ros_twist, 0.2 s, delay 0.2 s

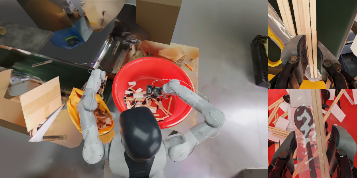R 438 -136 220, 22 66 -72, 98 -13 17, 48. L 617 270 86, 15 0 -99, -19 -98 -3, 13. Camera -103 20 1257, 50 -3 -87, -6 -100 0

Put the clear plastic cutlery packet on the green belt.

right_twist: {linear: {x: 0.000, y: 0.000, z: -0.002}, angular: {x: -0.02, y: 0.00, z: 0.00}}
right_gripper: {position: 0.004}
left_twist: {linear: {x: -0.009, y: -0.002, z: 0.148}, angular: {x: -0.01, y: -0.01, z: 0.01}}
left_gripper: {position: 0.024}
